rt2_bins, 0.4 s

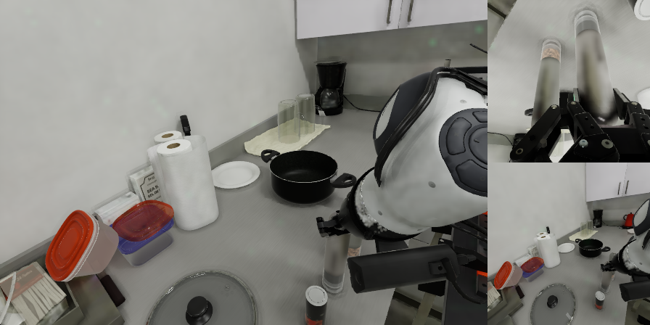R 370 209 179, 43 -41 -80, 70 71 2, 46. Camera 250 595 549, 60 -65 -46, -77 -63 -11

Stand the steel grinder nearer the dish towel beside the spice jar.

0 128 128 126 128 128 128 240
